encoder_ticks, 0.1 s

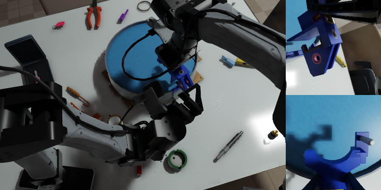R joints 44 116 104 -61 0 1, 331 17 141, 20 19 -96, 68 -73 0, 26. L joints -73 97 32 43 -51 -76, 235 -22 129, 91 -33 -24, 1 -56 83, 98. Camera -88 -1 737, 46 12 -88, 13 -99 -7
2545,3371,3227,1355,2045,2054,26,1215,3156,2412,2535,1466,1182,98

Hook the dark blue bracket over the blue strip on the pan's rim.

2544,3367,3190,1367,2045,2053,13,1215,3156,2412,2535,1466,1182,98
